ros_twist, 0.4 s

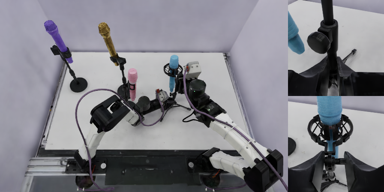R 343 -158 274, 96 19 -20, 19 -98 -2, 36. L 329 -148 93, 39 -92 5, -92 -39 1, 14. Camera -162 14 960, 51 0 -86, 0 -100 0

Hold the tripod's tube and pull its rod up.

right_twist: {linear: {x: 0.021, y: 0.003, z: 0.072}, angular: {x: 0.17, y: -0.24, z: -0.04}}
right_gripper: {position: 0.000}
left_twist: {linear: {x: 0.000, y: 0.000, z: 0.006}, angular: {x: -0.04, y: -0.02, z: 0.00}}
left_gripper: {position: 0.000}
